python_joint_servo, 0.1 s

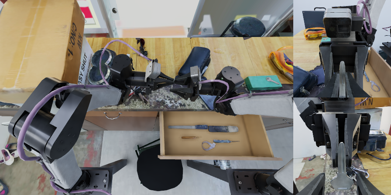R joints 26 120 51 64 -58 -2, 348 -9 333, 9 99 -4, 100 -10 -2, 37. L joints -24 121 60 58 70 1, 351 7 360, -8 -100 -1, -100 8 3, 7. Camera 110 90 797, 37 1 -93, 1 -100 -1
right.servo_j([0.460, 2.094, 0.894, 1.121, -1.014, -0.041])
right.gripper.move(0.037)
left.servo_j([-0.427, 2.106, 1.040, 1.019, 1.220, 0.012])
left.gripper.move(0.007)

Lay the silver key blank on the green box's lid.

right.servo_j([0.461, 2.101, 0.901, 1.139, -1.015, -0.033])
right.gripper.move(0.029)
left.servo_j([-0.427, 2.100, 1.040, 1.020, 1.220, 0.012])
left.gripper.move(0.000)
